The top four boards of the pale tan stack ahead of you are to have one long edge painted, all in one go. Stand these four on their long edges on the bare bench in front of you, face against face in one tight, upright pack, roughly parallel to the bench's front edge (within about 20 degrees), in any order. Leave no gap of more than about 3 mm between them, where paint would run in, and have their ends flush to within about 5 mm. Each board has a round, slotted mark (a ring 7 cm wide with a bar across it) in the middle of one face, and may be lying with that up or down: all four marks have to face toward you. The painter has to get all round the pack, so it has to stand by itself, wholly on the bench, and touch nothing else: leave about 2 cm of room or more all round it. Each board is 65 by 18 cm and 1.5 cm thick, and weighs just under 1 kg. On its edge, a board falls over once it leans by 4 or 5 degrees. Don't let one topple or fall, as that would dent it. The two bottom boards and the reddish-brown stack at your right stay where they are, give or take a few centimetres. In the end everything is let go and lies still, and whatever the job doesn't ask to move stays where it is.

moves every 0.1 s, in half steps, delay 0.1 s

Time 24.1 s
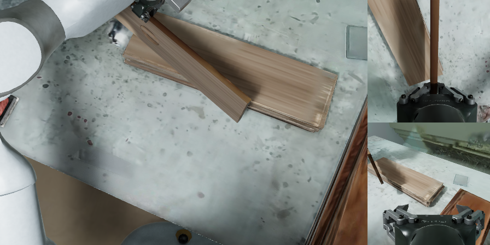C574 R622705272483559579597498523102e596669131 L479711376485598515434502425015e436610298

L489498507498486500490
L489498507500486500490
L489500507500486500490
L489500505498486500490
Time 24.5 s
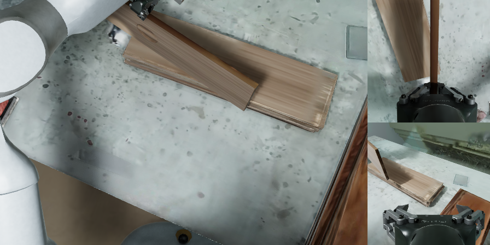C574 R622705272483559579597498523102e596669131 L477710377484598513443501418015e437612299

L486502503499486502490
L489502505500490502490
L489502505500490500490
L491502504498488500490
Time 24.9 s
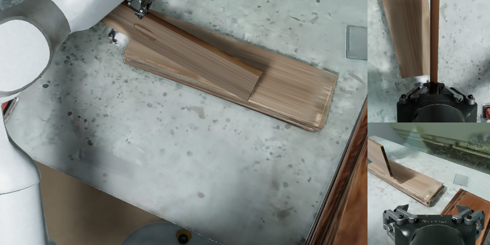C574 R622705272483559579597498523102e596669131 L476709378483598510450501413015e439612299

L487500505499488502490e516500500
L487500507500488502490e516498500
L487498507500490502490
L487496507500490502490
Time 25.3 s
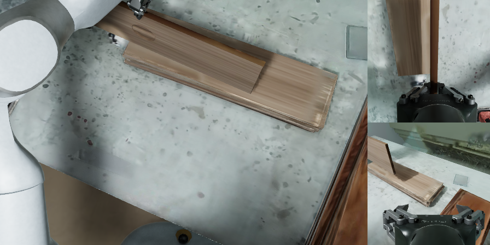C574 R622705272483559579597498523102e596669131 L474709378482598508458499409015e441613299

L489498505500488502490
L490504502498490500490
L493504504
L495504503
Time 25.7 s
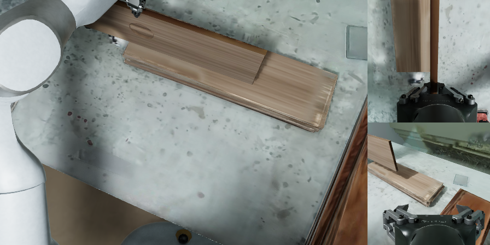C574 R622705272483559579597498523102e596669131 L473708378482598506464499407015e442613300

L497504503
L496504501
L496504501
L496504501
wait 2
